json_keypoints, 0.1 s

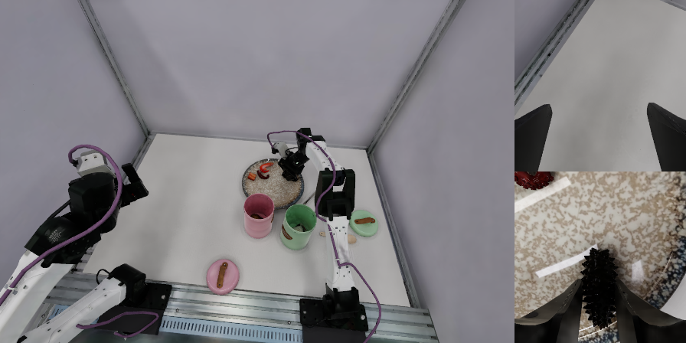R 520 -170 31, 17 44 -88, 92 -40 -1, 30. L 226 337 297, 85 41 -32, 45 -89 7, 89. Camera -113 -68 834, 62 4 -78, 9 -100 2
{"right": {"points": [498.7, -222.6, 137.4, 496.9, -160.5, 31.8, 542.4, -180.3, 31.0]}, "left": {"points": [123.0, 288.3, 335.8, 250.2, 288.5, 301.2, 200.8, 385.8, 293.0]}}

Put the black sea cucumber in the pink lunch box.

{"right": {"points": [498.5, -221.6, 164.7, 509.5, -166.9, 57.9, 528.0, -175.0, 57.6]}, "left": {"points": [123.0, 288.3, 336.0, 250.3, 288.7, 301.5, 200.7, 385.9, 293.3]}}
